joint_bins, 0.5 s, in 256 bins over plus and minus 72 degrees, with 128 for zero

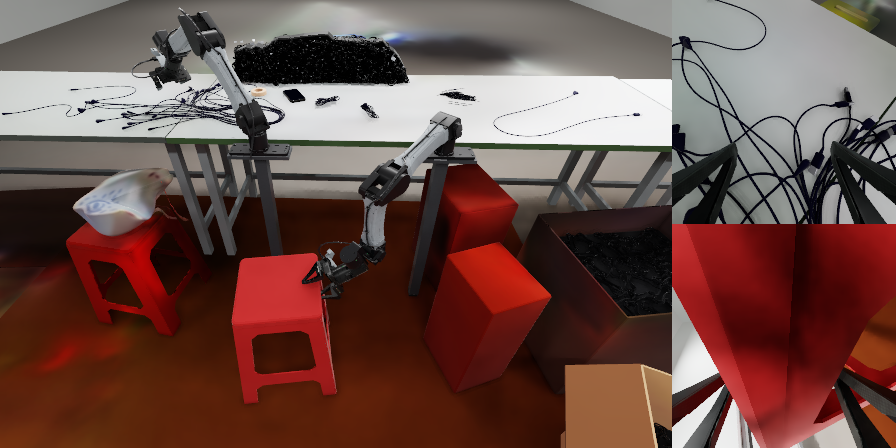R joints 136 199 110 62 27 105, -325 112 -319, -25 87 -42, 10 -41 -91, 98. L joints 49 133 106 -18 0 0, 408 773 85, 47 53 -70, 75 -66 0, 98. Camera -1057 -5 598, 76 4 -65, 5 -100 -1

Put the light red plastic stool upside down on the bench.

128 129 129 128 128 128 255 128 128 128 128 128 128 255
